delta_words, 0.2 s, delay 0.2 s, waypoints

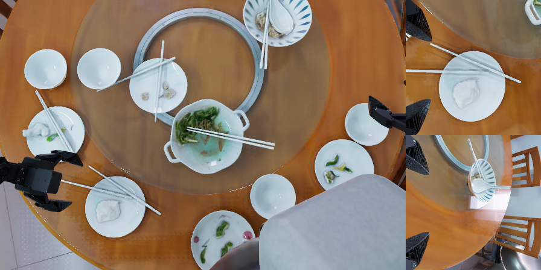R 431 787 272, -32 58 75, 92 0 39, 92. L -330 935 52, 44 90 -9, -22 1 -97, 92. Camera 1002, 0 98 20, 100 0 0

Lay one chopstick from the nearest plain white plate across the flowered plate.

L down 1 near 2 cw 1
